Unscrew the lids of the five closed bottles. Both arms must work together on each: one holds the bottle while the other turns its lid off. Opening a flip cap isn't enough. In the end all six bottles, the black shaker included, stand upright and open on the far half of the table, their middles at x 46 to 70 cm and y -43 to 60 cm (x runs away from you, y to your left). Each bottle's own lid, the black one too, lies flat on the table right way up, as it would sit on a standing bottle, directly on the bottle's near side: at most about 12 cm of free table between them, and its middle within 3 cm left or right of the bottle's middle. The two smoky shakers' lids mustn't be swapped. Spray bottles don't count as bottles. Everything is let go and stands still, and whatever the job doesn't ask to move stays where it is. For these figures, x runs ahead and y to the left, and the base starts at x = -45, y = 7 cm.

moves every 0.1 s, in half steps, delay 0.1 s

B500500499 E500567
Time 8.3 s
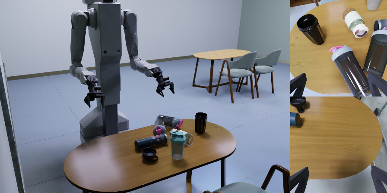C520 R417671672527562426411486456089e358642811 L544671730541561432410514459089e472642864 E500553

R504494497 E500566
R503494499 E500524
R503494499
R503496499
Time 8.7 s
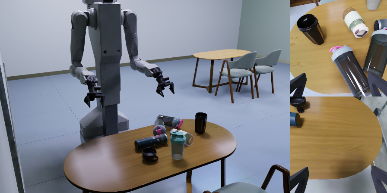C520 R416671672527562426411486456089e358642811 L544671730541561432410514459089e472642864 E500565

B505499500
B510497500
B514496500
B517494501
B519494501
B519493501
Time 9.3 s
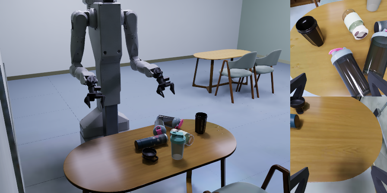C520 R417671669527562426411486456089e359642808 L545671727541561432410514459089e473642861 E500565

B519493501
B519493501
B519493501
B519494501
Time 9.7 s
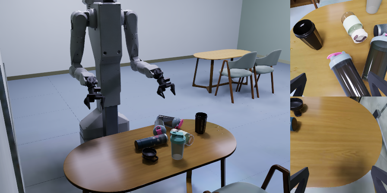C520 R418671664527562426411486456089e359642803 L545671722541561432410514459089e474642856 E500565

B519494501
B519494501
B519494501
B519493501
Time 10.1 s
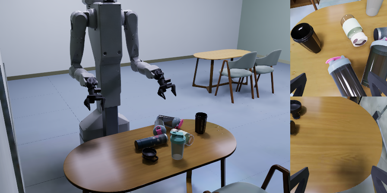C520 R419671659527562426411486456089e360642798 L547671717541561432410514459089e474642851 E500565

B519493501
B519493501
B519493502
B519494502
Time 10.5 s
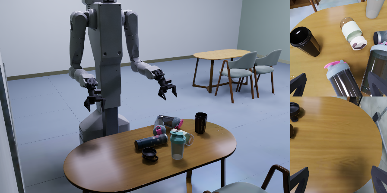C520 R420671654527562426412486456089e361642793 L547671712541561432410514459089e475642846 E500565

B518494501
B518494501
B518493501
B519493501
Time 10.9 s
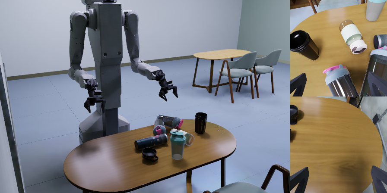C520 R421671649527562426412486455089e362642788 L549671708541561432410514458089e476642841 E500565

B519493501
B519493501
B519494502
B519494502
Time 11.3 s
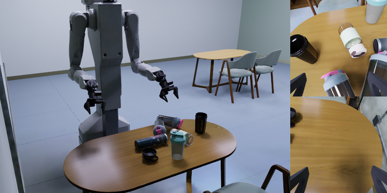C520 R422671644528562426412486455089e362642783 L549671703541561432410514458089e476642836 E500565

B519494501
B519494501
B519493501
B519493501
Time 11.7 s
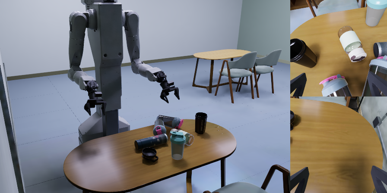C520 R424671639528562426412486455089e363642778 L551671698541561432410514458089e477642831 E500565

B519493501
B519493501
B519494501
B519494501
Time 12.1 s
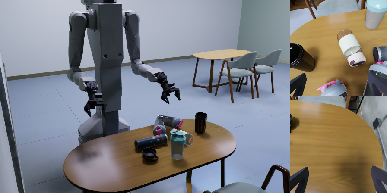C520 R425671634528562426412486455089e364642772 L552671694542561432410514458089e478642826 E500565

B519494501
B518493502
B518493502
B518493501
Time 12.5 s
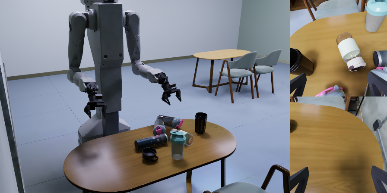C520 R426671629528562427412486455089e365642767 L553671689542561433411514458089e479642822 E500565

B519493501
B519494501
B519494501
B519494501
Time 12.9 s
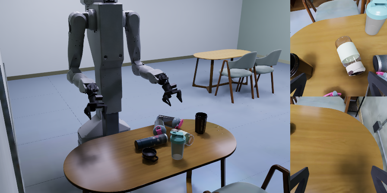C520 R427671624528562427412486454089e366642762 L554671684542561433411514457089e479642817 E500565

B519493501
B519493501
B519493502
B519493502
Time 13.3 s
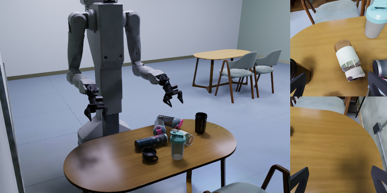C520 R428671619528562427412486454089e367642757 L555671679542561433411514457089e480642812 E500565

B519494501
B519494501
B519494501
B519493501
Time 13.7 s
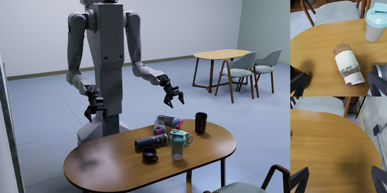C520 R430671614529562427412486454089e368642752 L556671675542561433411514457089e481642807 E500565

B519493501
B519493501
B518493501
B518494501
